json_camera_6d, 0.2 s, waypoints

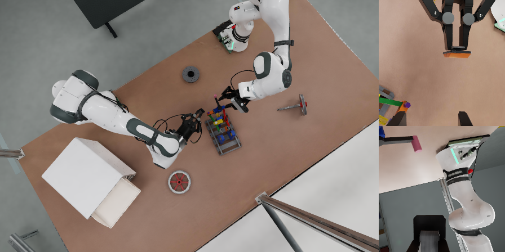R 51 -66 1159, 55 -73 41, -73 -66 -17, 18. L 177 -121 1102, -57 17 80, -67 -67 -33, 49. Camera 1466, -1 -18 -98
{"right": {"position": [0.051, -0.066, 1.159], "rotation": [-0.391, 0.202, 0.898, -0.735, -0.656, -0.172], "gripper": 0.018}, "left": {"position": [0.177, -0.121, 1.102], "rotation": [-0.478, 0.722, -0.500, -0.665, -0.670, -0.331], "gripper": 0.049}}

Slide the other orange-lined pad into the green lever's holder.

{"right": {"position": [0.100, -0.089, 1.181], "rotation": [-0.428, 0.008, 0.904, -0.676, -0.667, -0.314], "gripper": 0.000}, "left": {"position": [0.176, -0.122, 1.101], "rotation": [-0.476, 0.721, -0.502, -0.667, -0.669, -0.328], "gripper": 0.050}}
